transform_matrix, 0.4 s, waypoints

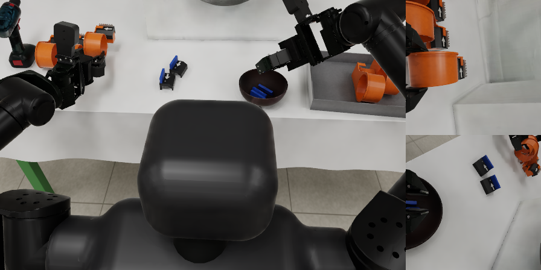R 568 -133 102, 35 64 -68, 72 -65 -24, 19. L 654 349 72, 97 -4 -22, -7 -99 -12, 47. Camera -216 -22 685, 68 5 -74, 5 -100 -2
right matrix: 0.595 0.723 0.352 0.568 0.408 -0.648 0.642 -0.133 0.692 -0.239 -0.681 0.102; gripper: 0.019
left matrix: 0.213 -0.067 0.975 0.654 -0.135 -0.990 -0.039 0.349 0.968 -0.123 -0.220 0.072; gripper: 0.047

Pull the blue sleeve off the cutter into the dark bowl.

right matrix: 0.599 0.720 0.351 0.567 0.408 -0.651 0.640 -0.136 0.689 -0.240 -0.684 0.100
left matrix: 0.216 -0.042 0.976 0.657 -0.113 -0.993 -0.018 0.351 0.970 -0.106 -0.219 0.066; gripper: 0.003
